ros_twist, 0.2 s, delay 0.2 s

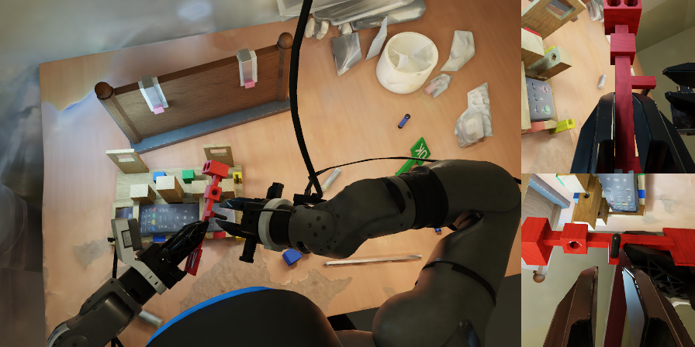R 231 -21 162, 55 56 -61, -79 58 -18, 17. L 238 16 127, 40 -90 -16, -39 -33 86, 12. Camera 90 -14 687, 32 -14 -94, -40 -92 0

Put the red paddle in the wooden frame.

right_twist: {linear: {x: -0.002, y: -0.001, z: -0.005}, angular: {x: 0.00, y: 0.01, z: 0.00}}
right_gripper: {position: 0.018}
left_twist: {linear: {x: -0.003, y: 0.000, z: 0.000}, angular: {x: 0.00, y: 0.00, z: 0.00}}
left_gripper: {position: 0.000}
